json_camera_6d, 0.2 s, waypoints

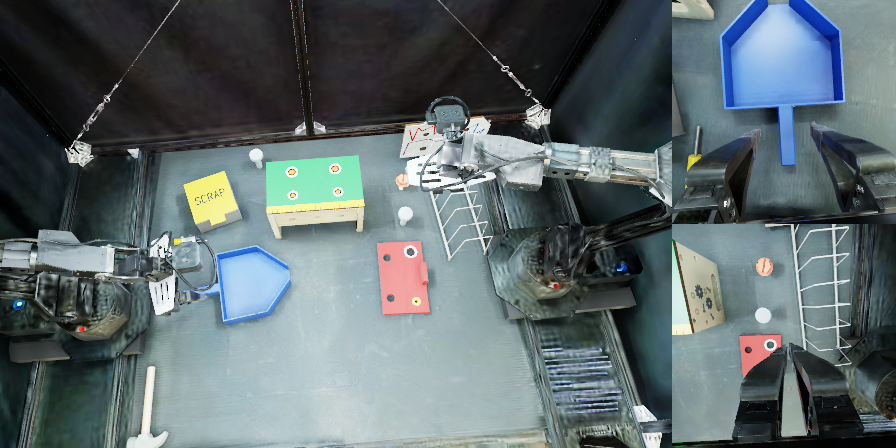R 199 -73 882, 0 12 99, 100 -7 1, 0. L -284 124 951, 50 27 82, 22 88 -42, 50. Camera 983, -2 -42 -91
{"right": {"position": [0.199, -0.073, 0.882], "rotation": [-0.067, -0.990, 0.121, 0.998, -0.067, 0.005], "gripper": 0.000}, "left": {"position": [-0.284, 0.124, 0.951], "rotation": [0.838, -0.389, -0.384, 0.218, 0.882, -0.417], "gripper": 0.050}}

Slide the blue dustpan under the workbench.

{"right": {"position": [0.199, -0.073, 0.883], "rotation": [-0.067, -0.990, 0.121, 0.998, -0.067, 0.005], "gripper": 0.000}, "left": {"position": [-0.280, 0.128, 0.958], "rotation": [0.838, -0.389, -0.383, 0.219, 0.882, -0.417], "gripper": 0.050}}
